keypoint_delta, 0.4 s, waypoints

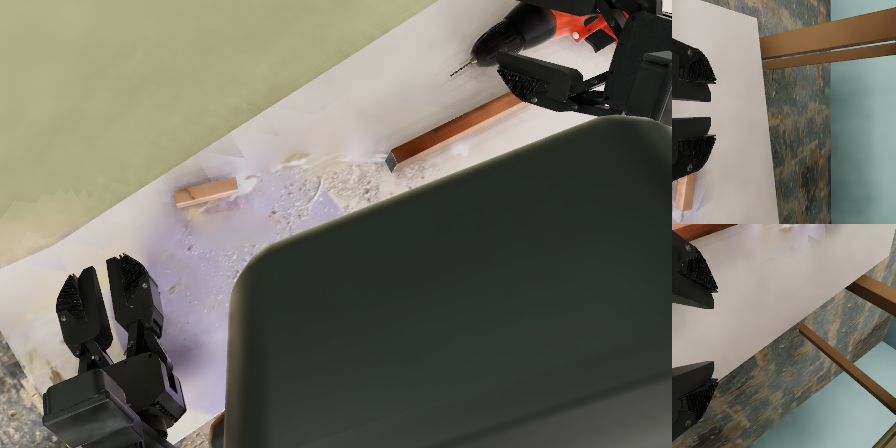R 169 642 302, -74 49 47, 15 -56 81, 49. L -225 688 67, -35 42 84, 92 0 38, 14. Camera 824, 0 99 17, 100 0 0

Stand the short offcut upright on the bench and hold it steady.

R446524479516519491450490434 L562529463508533483515533487
